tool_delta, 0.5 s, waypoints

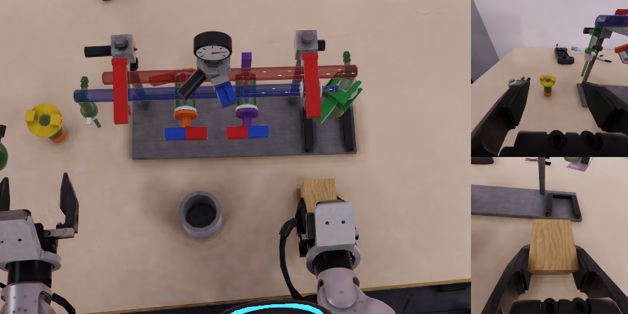R 120 890 192, -7 49 87, 100 -1 9, 44. L -248 767 190, -8 16 98, 100 -1 8, 71. Camera 927, 0 96 28, 100 0 0

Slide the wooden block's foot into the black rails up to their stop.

R495496498501498501459 L500500500500500500499
